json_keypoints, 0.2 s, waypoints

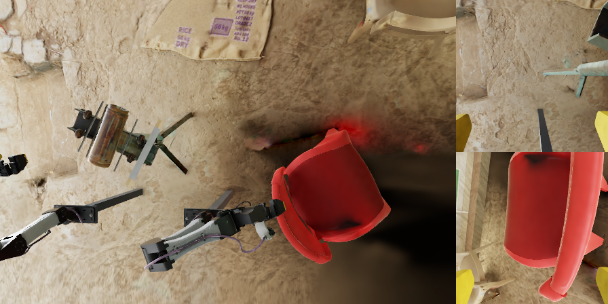R 58 -592 797, -4 -71 -71, -46 64 -61, 94. L 275 360 993, 43 1 -90, 2 -100 0, 94. Camera 319 -582 2003, -3 14 -99, 0 -99 -14
{"right": {"points": [63.1, -507.2, 882.1, 84.6, -628.7, 832.6, 31.7, -555.6, 762.3]}, "left": {"points": [223.3, 359.1, 1101.5, 276.2, 303.0, 993.3, 273.4, 417.4, 993.1]}}

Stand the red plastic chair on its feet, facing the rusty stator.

{"right": {"points": [64.3, -511.8, 865.6, 69.0, -637.0, 820.9, 31.3, -559.3, 745.9]}}
